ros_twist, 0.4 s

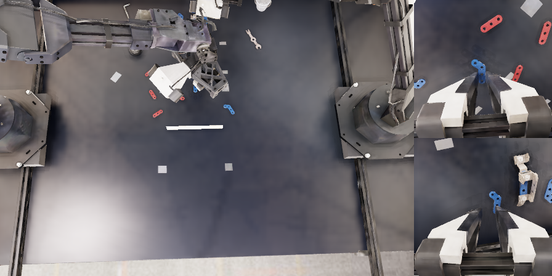R 330 -51 33, 0 5 -100, 17 98 4, 15. L 114 -13 35, 0 3 -100, 76 65 2, 8. Camera -232 -22 785, 25 -1 -97, -3 -100 0

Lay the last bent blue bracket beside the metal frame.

right_twist: {linear: {x: -0.111, y: -0.078, z: 0.016}, angular: {x: 0.00, y: 0.00, z: 0.26}}
right_gripper: {position: 0.027}
left_twist: {linear: {x: 0.060, y: 0.083, z: 0.007}, angular: {x: -0.01, y: 0.00, z: 0.21}}
left_gripper: {position: 0.002}
